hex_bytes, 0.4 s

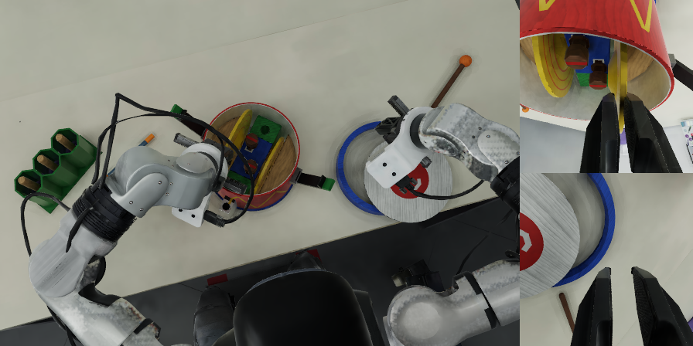R 194 807 246, -30 91 28, -70 -41 58, 14. L -54 791 207, 23 86 45, -90 1 43, 4. Camera 932, 0 98 22, 100 0 0

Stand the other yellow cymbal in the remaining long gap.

800800800800800800D458428168A47F0898800FFF
